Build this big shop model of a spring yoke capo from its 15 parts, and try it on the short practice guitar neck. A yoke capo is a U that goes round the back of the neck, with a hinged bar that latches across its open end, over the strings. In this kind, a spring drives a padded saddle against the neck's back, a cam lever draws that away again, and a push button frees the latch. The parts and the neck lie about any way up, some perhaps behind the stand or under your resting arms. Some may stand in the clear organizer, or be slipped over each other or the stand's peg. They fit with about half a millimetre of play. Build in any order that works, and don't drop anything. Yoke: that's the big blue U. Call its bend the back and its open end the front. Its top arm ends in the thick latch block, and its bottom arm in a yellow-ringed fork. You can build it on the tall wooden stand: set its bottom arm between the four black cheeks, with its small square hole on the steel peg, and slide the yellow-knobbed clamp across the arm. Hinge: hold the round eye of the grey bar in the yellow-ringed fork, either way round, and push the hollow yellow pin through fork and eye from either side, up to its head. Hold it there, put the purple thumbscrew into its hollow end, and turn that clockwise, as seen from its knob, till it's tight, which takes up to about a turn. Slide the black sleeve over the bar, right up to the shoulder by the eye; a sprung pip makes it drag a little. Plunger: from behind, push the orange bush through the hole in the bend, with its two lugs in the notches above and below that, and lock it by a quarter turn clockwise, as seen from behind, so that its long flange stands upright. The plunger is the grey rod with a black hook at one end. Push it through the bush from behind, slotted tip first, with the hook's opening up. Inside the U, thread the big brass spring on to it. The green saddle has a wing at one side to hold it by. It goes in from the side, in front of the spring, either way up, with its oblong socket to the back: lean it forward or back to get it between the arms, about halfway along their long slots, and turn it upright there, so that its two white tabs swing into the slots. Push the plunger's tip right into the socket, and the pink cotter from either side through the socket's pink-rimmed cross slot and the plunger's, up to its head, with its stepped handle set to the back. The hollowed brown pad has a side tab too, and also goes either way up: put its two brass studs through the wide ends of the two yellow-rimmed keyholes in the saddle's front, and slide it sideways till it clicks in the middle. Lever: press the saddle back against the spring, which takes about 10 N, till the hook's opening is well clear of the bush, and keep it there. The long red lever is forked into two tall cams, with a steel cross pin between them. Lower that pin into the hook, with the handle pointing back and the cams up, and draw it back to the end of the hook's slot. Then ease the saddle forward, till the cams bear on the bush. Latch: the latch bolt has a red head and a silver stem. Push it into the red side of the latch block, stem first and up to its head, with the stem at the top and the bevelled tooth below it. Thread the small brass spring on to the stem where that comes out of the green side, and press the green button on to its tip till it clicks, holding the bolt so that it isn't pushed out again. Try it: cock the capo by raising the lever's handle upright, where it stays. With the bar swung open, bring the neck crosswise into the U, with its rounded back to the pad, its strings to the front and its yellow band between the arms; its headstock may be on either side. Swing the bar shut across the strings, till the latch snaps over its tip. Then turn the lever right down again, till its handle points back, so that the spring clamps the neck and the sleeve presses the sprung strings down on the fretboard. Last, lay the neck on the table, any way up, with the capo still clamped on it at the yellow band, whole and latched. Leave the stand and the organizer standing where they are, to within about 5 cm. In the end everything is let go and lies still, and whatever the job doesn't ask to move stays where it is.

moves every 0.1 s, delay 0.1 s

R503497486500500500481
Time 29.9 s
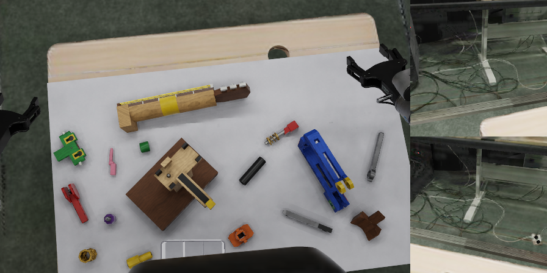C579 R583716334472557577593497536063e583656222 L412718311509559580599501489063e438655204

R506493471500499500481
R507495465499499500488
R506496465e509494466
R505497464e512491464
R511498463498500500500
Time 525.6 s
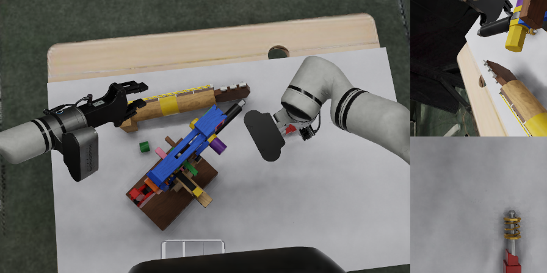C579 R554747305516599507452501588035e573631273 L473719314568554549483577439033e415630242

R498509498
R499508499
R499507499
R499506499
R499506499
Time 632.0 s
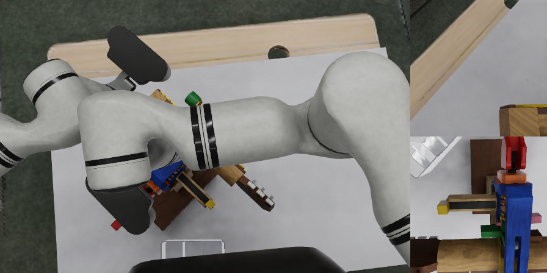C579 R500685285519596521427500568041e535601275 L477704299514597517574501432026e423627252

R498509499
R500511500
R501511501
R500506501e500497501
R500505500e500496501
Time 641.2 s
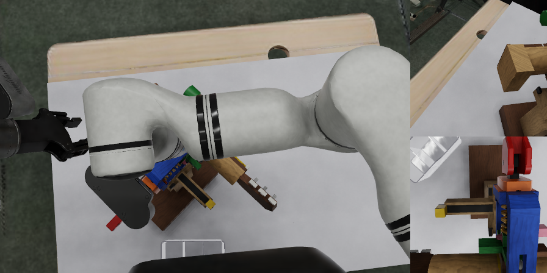C579 R499684286517597519427500568026e536599276 L454688288548585523560487421038e399623219

R501498500
R501498500
hold
hold
hold
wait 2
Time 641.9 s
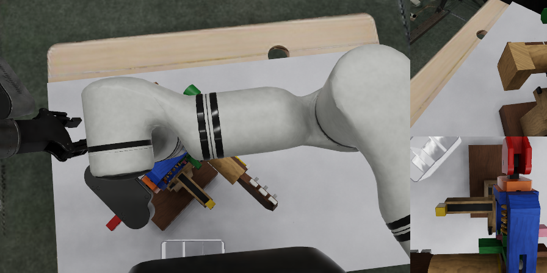C579 R499684286518597519427500568026e538598276 L454688288548585523560487421038e399623219

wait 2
R514498505500497500490
R529496509501494500490
R537496514502494499490
R536499515502493499490
R534503516502491499490
R534504515502491499490
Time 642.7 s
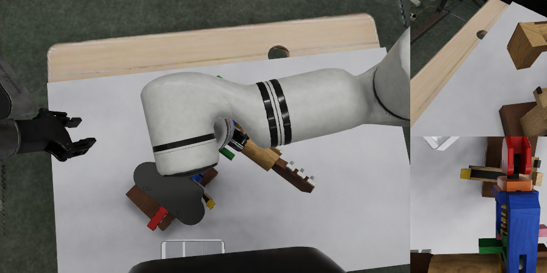C579 R514682290516596523418500558026e551598282 L454688288548585523560487421038e399623219

R531509516502490500490e538511506
R530514517502489500490e539515503
R527515514502490500490
R522520514502489499490
R518525515502488499490
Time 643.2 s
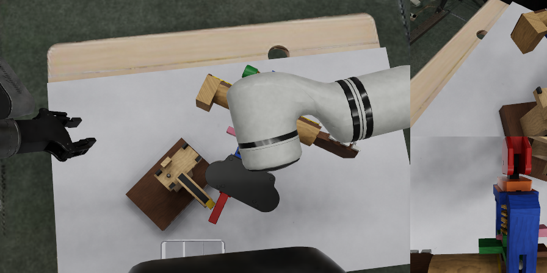C579 R529688298512595529408499540026e570602284 L454688288548585523560487421038e399623219

R514523513502490500490
R508526511502490500490
R503531511502488500490
R502531510502489500490
R496532508502490500490e506525492
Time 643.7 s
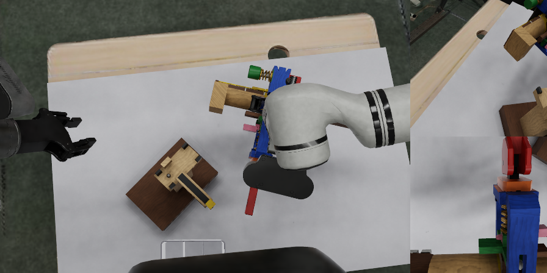C579 R534702304506594534402500520026e579609282 L454688288548585523560487421038e399623219

R491534507502490500490e501529491
R489535504501491500490
R493520501500495500490
R492516501500496501490
R490520502501495501490e497520491
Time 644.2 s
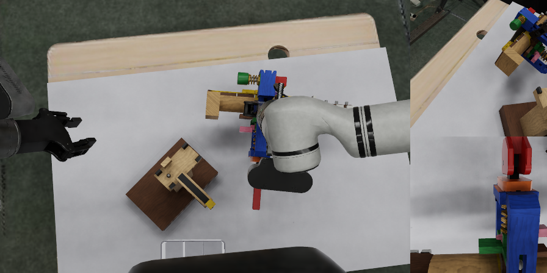C579 R532716307502593537400500506026e579619279 L454688288548585523560487421038e399623219

R490521501501496500490e496523490
R491517499500497500490
R492511499
R495509500
R497509500
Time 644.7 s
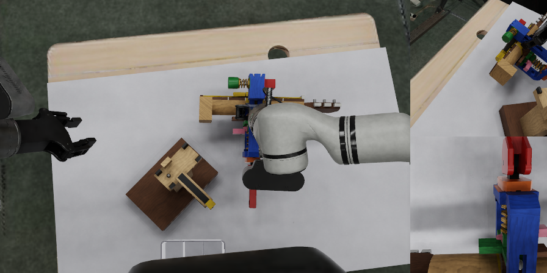C579 R529724308501593538400500501026e577625276 L454688288548585523560487421038e399623219

R497509499e501513492
R497508499e502513491
R498507499
R498507499
R497506500
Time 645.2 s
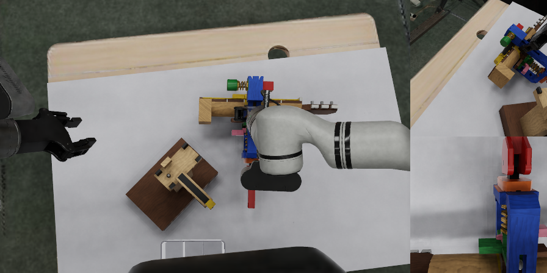C579 R528728308501593538400500501026e577629274 L454688288548585523560487421038e399623219

R497505499
R498502500
R498501500e502504497
Re502504497
hold
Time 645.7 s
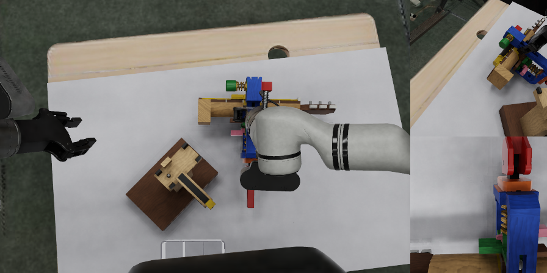C579 R528729308500593538400500501026e576631273 L454688288548585523560487421038e399623219

hold
hold
hold
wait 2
R500503500500499500490
R500505500
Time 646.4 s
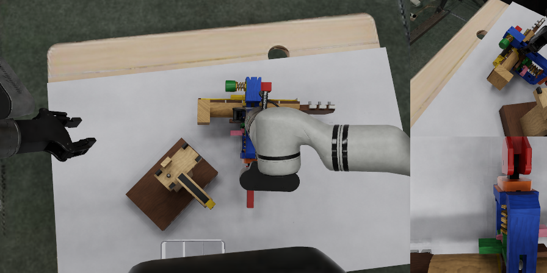C579 R528729309500592538400500501026e576631272 L454688288548585523560487421038e399623219

R501506499
R500504499499499501490
R500503499
R501503500
R501503500
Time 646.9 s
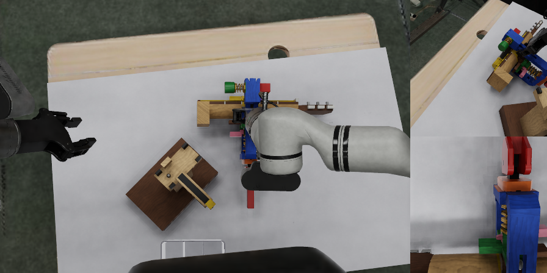C579 R528731308499593537400499499026e577632272 L454688288548585523560487421038e399623219

R500503499
R499503499
R500503499e500506495
R500500500
R500500500
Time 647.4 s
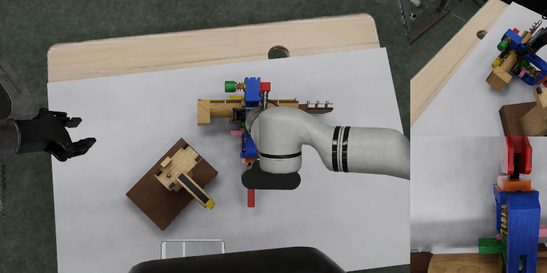C579 R528732309499593538400499499026e577633271 L454688288548585523560487421038e399623219

hold
hold
hold
R500500500500500500514
R500500500500500500514
R500500499500500500511
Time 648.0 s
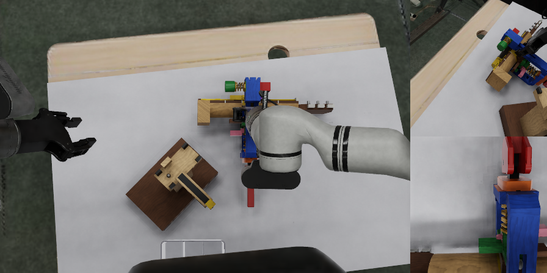C579 R528732309499593538400499499031e577633271 L454688288548585523560487421038e399623219

hold
hold
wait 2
R501491495
R501481491
R501476493
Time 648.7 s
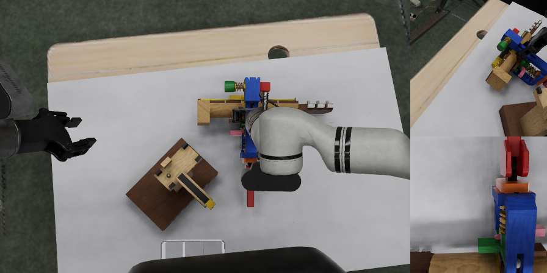C579 R527729308499593538400499499038e578632271 L454688288548585523560487421038e399623219

R502475495
R502474497
R502474499e505495503
R502474501e505495502
R502475500
